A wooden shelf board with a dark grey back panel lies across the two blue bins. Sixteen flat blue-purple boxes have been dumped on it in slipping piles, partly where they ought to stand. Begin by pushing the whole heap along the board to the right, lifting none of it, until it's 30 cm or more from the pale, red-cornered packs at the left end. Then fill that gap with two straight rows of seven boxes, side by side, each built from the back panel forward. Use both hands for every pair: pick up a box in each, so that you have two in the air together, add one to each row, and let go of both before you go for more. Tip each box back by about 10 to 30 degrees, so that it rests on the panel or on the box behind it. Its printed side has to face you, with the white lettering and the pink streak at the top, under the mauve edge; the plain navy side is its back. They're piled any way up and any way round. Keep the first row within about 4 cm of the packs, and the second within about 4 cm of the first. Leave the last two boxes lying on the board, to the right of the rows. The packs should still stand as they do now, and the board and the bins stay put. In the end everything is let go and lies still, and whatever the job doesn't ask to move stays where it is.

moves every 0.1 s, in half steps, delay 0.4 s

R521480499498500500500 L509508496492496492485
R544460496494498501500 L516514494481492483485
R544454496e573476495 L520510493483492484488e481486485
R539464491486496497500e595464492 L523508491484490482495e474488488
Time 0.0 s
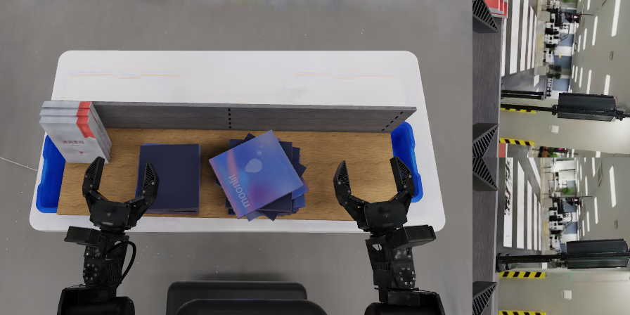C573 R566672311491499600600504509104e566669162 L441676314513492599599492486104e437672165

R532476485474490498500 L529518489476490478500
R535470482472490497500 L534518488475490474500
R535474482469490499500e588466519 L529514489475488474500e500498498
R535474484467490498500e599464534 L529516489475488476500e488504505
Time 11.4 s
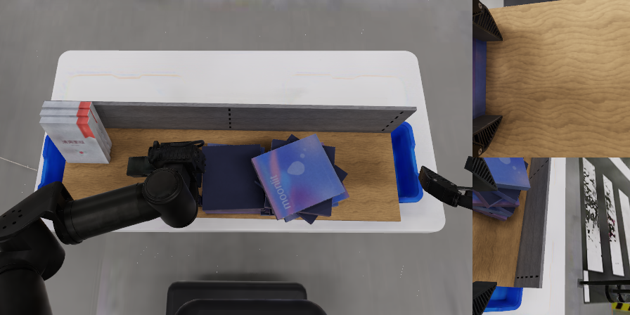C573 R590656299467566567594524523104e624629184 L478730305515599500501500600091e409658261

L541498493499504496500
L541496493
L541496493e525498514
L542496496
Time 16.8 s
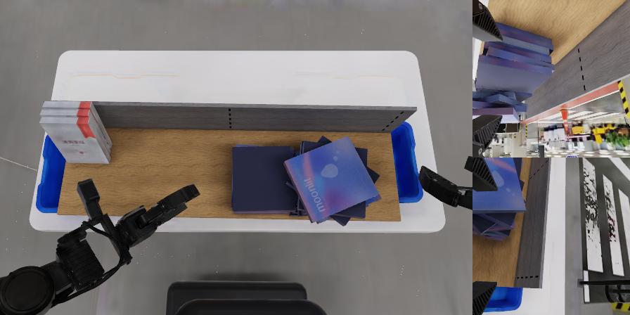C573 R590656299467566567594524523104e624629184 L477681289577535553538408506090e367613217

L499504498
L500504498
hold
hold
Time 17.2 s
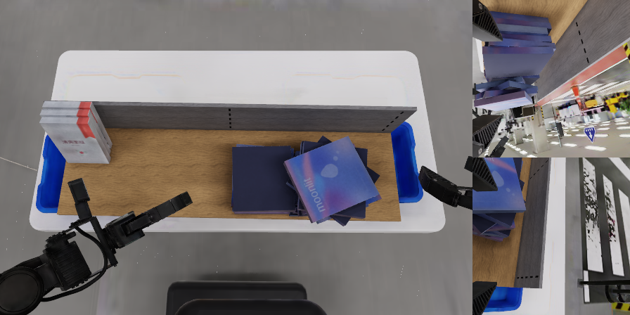C573 R590656299467566567594524523104e624629184 L476677287583526550534406491090e367610215

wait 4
R474510512499498496465
R449518523498496493465
R428528524494490490469
R454522514496494493484
R452520513495494495500
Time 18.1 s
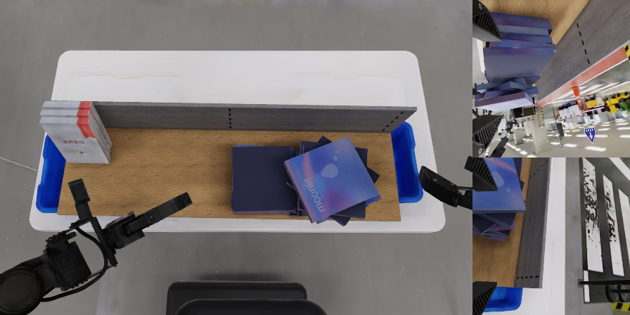C573 R590656301468566568595522522101e625628186 L476678287583526550534406492090e367610215

R445522522496494493500
R430528524494492490500
R454522514496494493500
R452522511496494493500
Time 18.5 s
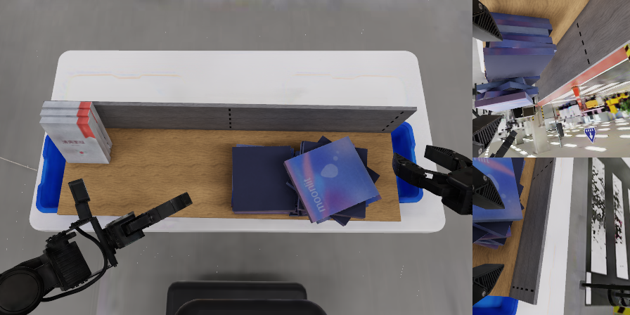C573 R577661306470570565595517526070e628622195 L476678287583526550534406492090e367610215

R445522522496494491500
R431528523492492490500
R456520514496494493500
R457522515496494493500
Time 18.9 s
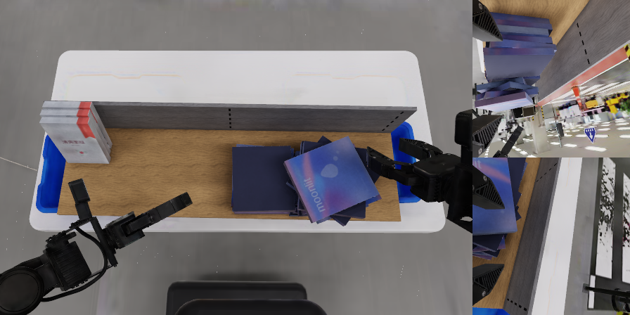C573 R569664310472573563595513528070e630617205 L476678287583526550534406492090e367610215

R447524522496496491500
R434528525494494490500
R457520515496494493500
R459522515496494493500
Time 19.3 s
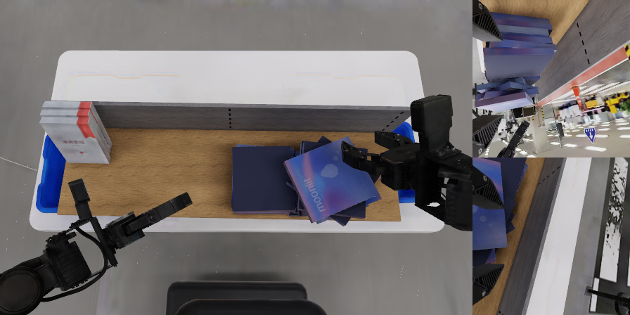C573 R558668314474576559595508531070e629610218 L476678287583526550534406492090e367610215

R449528523496496491500
R448530520494496490500
R467538511495496495500
R479544509
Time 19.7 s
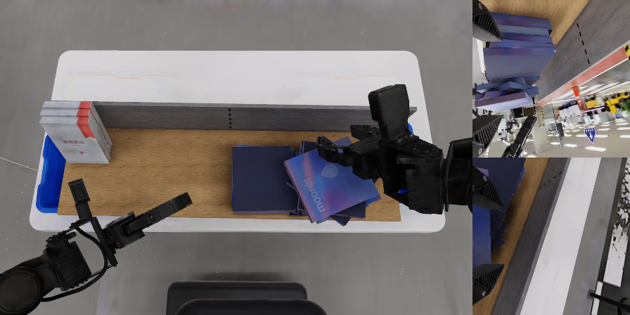C573 R548671319476579556594504535070e626603233 L476678287583526550534406492090e367610215

R491544494
R498536481
R504520468
R505508460
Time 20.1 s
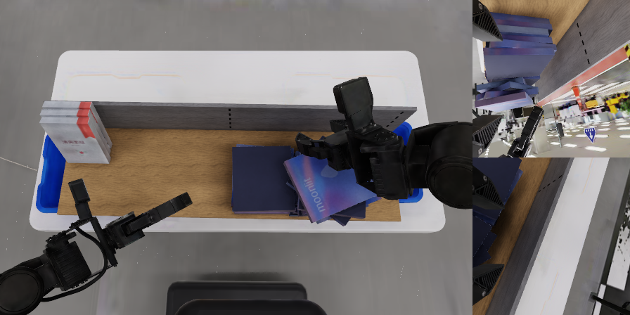C573 R540679322478581554593501537070e621601243 L476678287583526550534406492090e367610215

R506502458
R506502456
R504502456e512502474
R504502456e510502476
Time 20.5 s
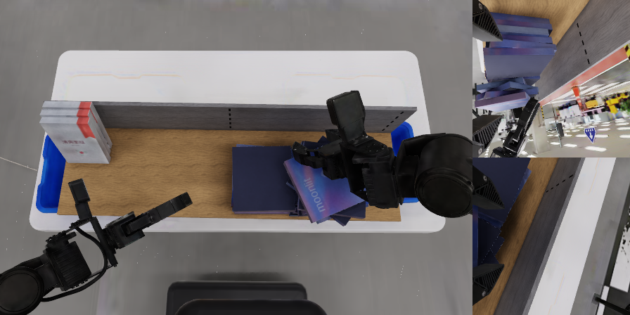C573 R540682318478581554593501537070e622603242 L476678287583526550534406492090e367610215

R503502472
R500474490
R500446502
R500452510
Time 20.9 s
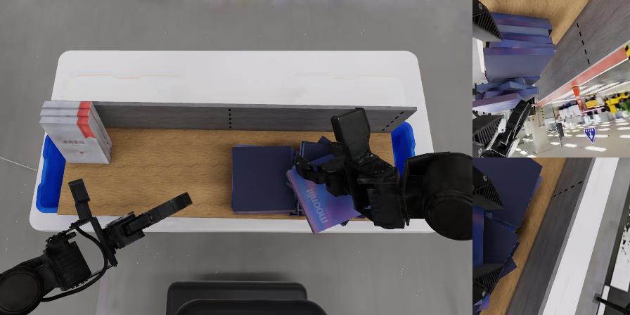C573 R541682310478581554593501537070e625604237 L476678287583526550534406492090e367610215

R502478511
R501498502
hold
hold
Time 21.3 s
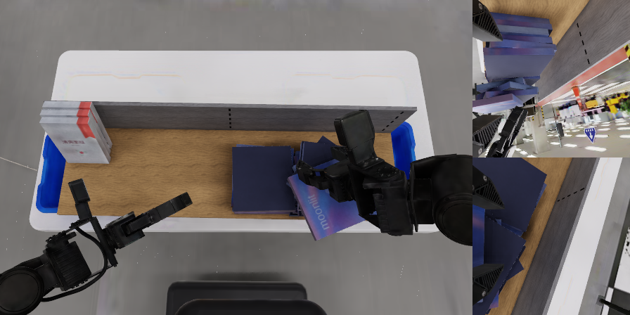C573 R540675309478581553593501537070e625602235 L476678287583526550534406492090e367610215

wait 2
R527496517504496501467 L526502488499500496460
R550494531508492502467 L553504476498500491460
R566492541511494505475 L570504465495502486460
R545494527507496504490 L547502476496502491473
R548494514507496504500 L546502478496500491486
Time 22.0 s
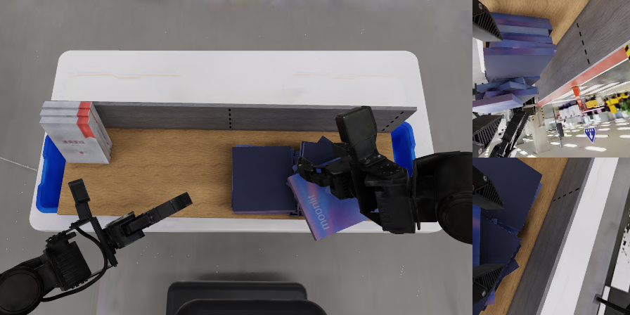C573 R542675310476581554592501539064e626603233 L477678287583526550534406491084e367613216

R558492508509492504500 L557502477496500489493
R572494507511494507500 L570504467495502486500
R548494505507496504500 L544504480498500491500
R548496489507496504500 L544506480496500491500
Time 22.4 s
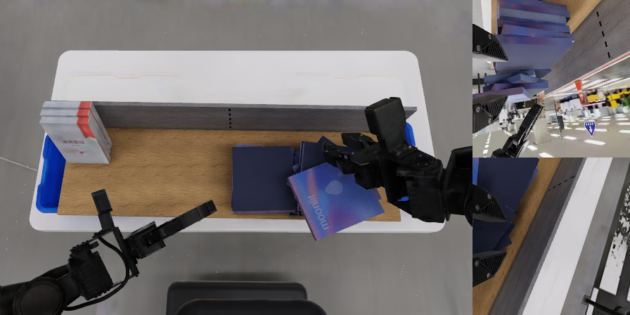C573 R552674315471577557589501545038e629607224 L488679282585521549528404493039e368623219

R555492478509492506500 L555506476496500489500
R564494472509494506500 L567506469495502486500
R543494482507496504500 L542508479496500493500
R540496470507496504500 L542506481498500493500e527554490
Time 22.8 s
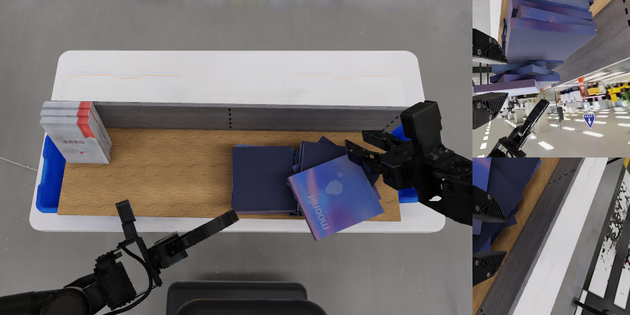C573 R563673315466572560587500549038e630615210 L500680277586516548520402495038e372636222

R544496455507492504500 L555506476496500489500e536568488
R551498450507494504500 L562506472495502486500
R535498465505496503500 L543506482498500491500
R516500483 L534506486498500493500
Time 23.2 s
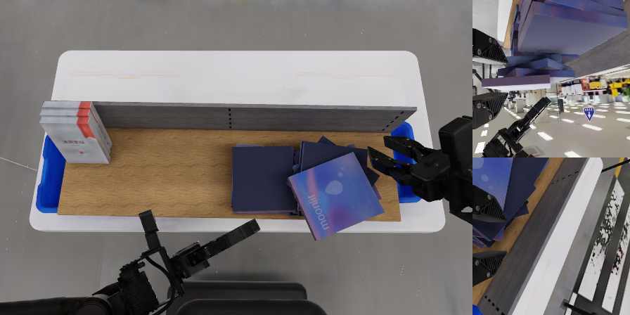C573 R573672310460567562584500554038e628623195 L511681272588511547514401497038e378648223

R501500494 L534506486497500495500
L532506487497500495500
L525504490
L518504492499500496500
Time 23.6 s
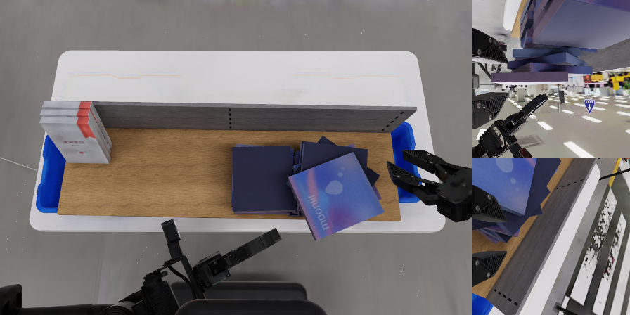C573 R581671304457564563583500556038e624627183 L521682267589505546506400499038e384659221

L516502494
L514504495
L512502495499500498500
L512502495
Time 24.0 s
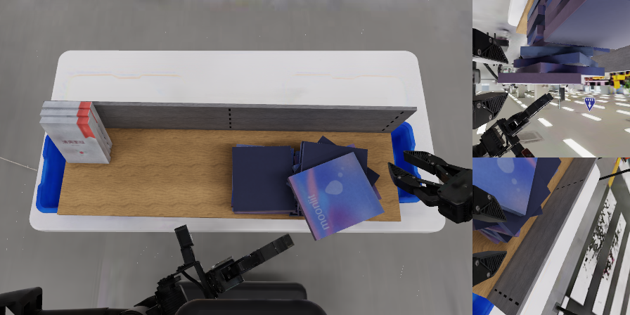C573 R581671303457564563583500557038e624627183 L527682264589502545502400500038e389664221

L512502495499500498500
L509502496
L502502499e505506489
hold
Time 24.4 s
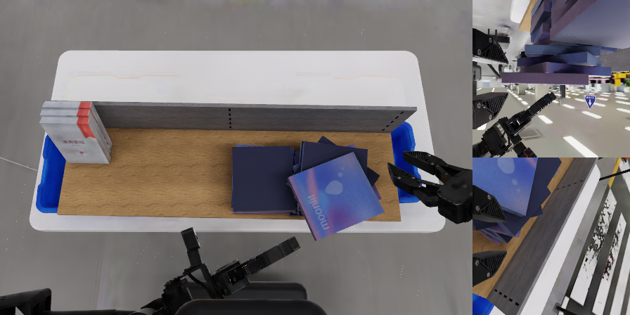C573 R581671303456564563582500557038e624627183 L530683263589501545501400501038e391667220

L499500504
hold
hold
hold
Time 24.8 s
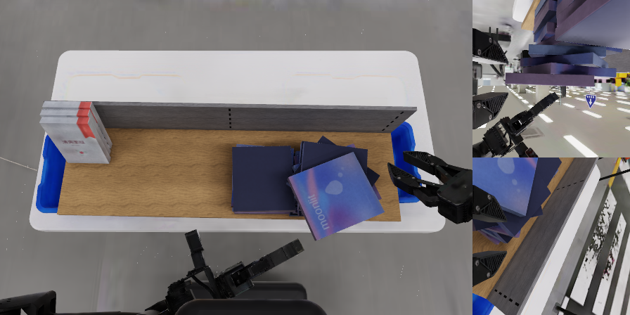C573 R580671303456564563582500557038e624627183 L531683262589501545500400501038e393668220

L516500518
L530500530
L530496530
L526498521
L523500516
L522498511
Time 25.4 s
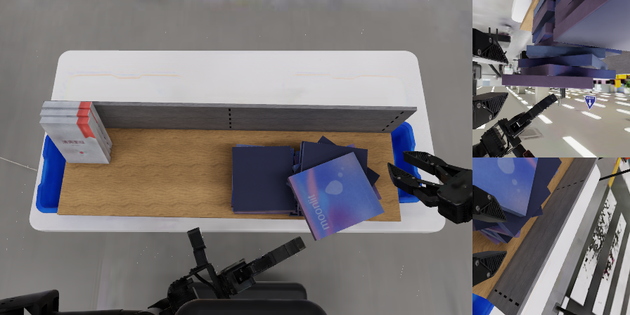C573 R580671303456564563582500557038e624627183 L535683266589501545500400502038e396670221

L513500507
L509498506
L511500507
L515500508
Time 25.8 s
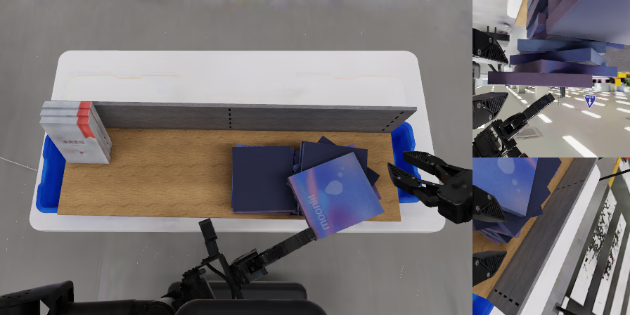C573 R580671303456564563582500557038e624627183 L539683269589501545500400501038e400673223

L513500507
L513500507
L509500504
L505500503
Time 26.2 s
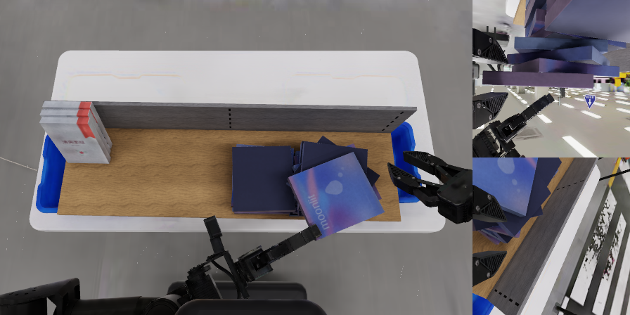C573 R580671303456564563582500557038e624627183 L542683270589501545500400501038e402675224

hold
hold
hold
hold
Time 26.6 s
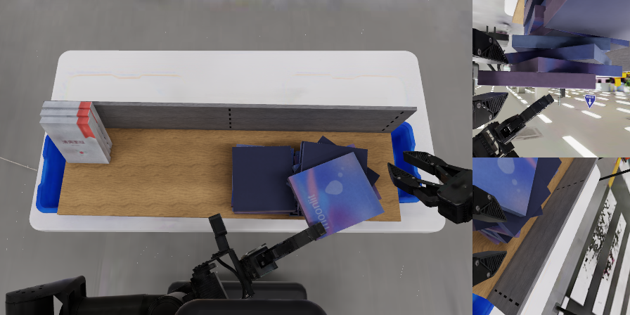C573 R580671303456564563582500557038e624627183 L543683271589501545500400501038e404676225

L500500500500502498462
L500500500500502498462
L498500501502500500473
L498502500500500502481
L498502500500500500482
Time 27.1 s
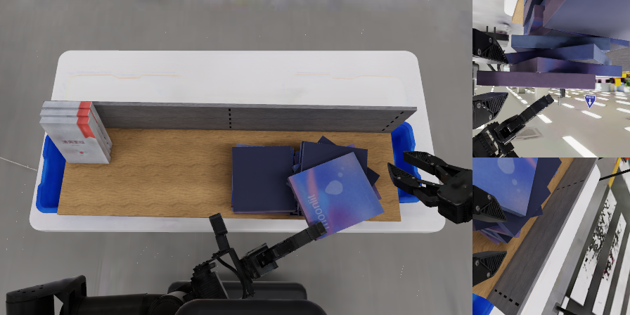C573 R580671303456564563582500557038e624627183 L544683271590500544499400501023e404676225

L498502500500500500482
hold
hold
hold
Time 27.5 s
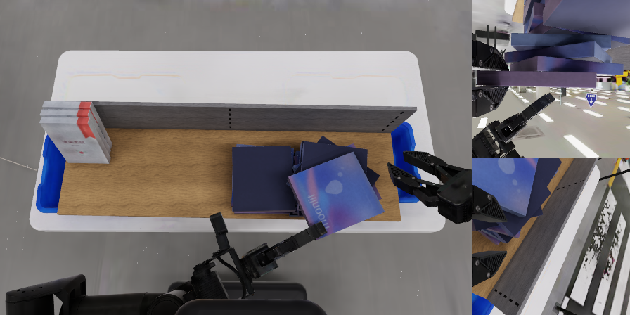C573 R580671303456564563582500557038e624627183 L543682271590500544500400501018e404675225

hold
R500500500500500500532 L493476502501502502490
R500500500500500500532 L486450505503504505490
R500500500500500500525 L470438515508512508490
R500500500500500500509 L456434522514518510490
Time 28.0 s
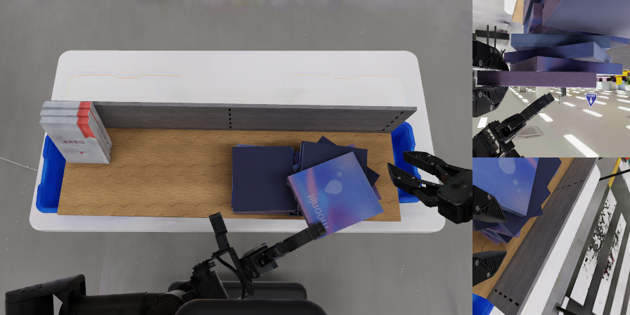C573 R580671303456564563582500557041e624627183 L543682271590501544501400501018e402674226

L468452523513512507490
L467458519513514507490
L455460518514520511490
L454458530516514510490
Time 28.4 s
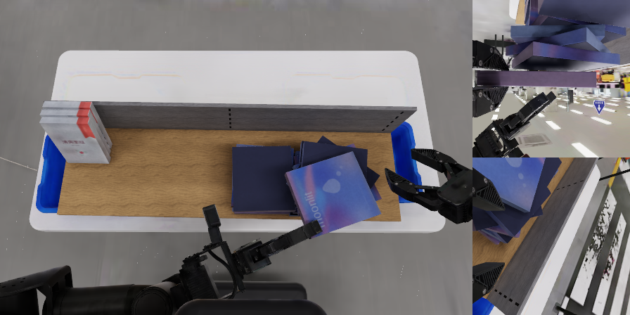C573 R580671303456564563582500557069e624627183 L536675274593507537509400497018e394666231

L458456523516518510490
L450460521517522514490
L456462529518516512490e470442507
R472502497495500497500 L461466524514516511490
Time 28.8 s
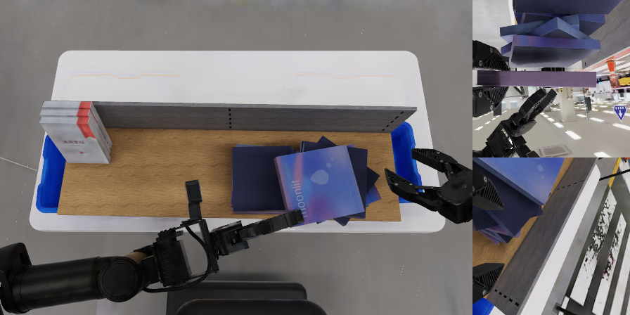C573 R580671303456564563582500557069e624627183 L527670277596514526517402489018e384653236

R442506492489500493500 L456470520514518511490
R426502493488498491500 L451466532516516512490
R428502491488498489500 L452472528513516513490
R426504491488496489500 L452474530515518514490
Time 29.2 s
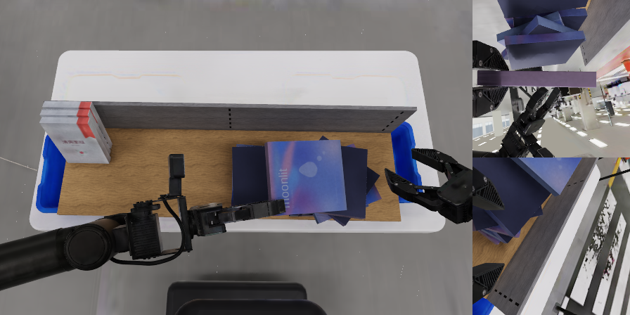C573 R577672303458566562583501555069e625626187 L518665280596523514525406478018e378640239

R427504489486496490500 L452478528515518514490
R429506489486496490500 L452482530514516511490
R428508491486498489500 L452486528513518513490
R431508490486498490500 L452488528513518513490
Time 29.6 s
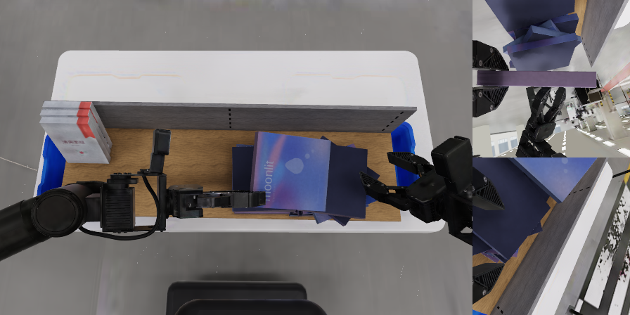C573 R563673301463574556583500555069e629619200 L508662285594533504532411466018e376632241

R459508492491496494500 L449488531515520514490
R488506497 L441494533517522516490
L461490528512516511490
L459490525512516511490
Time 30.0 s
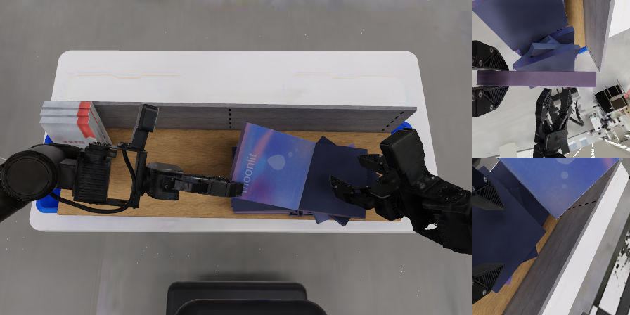C573 R550674299467581549583500556069e630612213 L498661289591542496536418456018e376628244

L447496524515522516490
L461492526512514511490e516494527
L463490524510516511490
L447498522513524515490
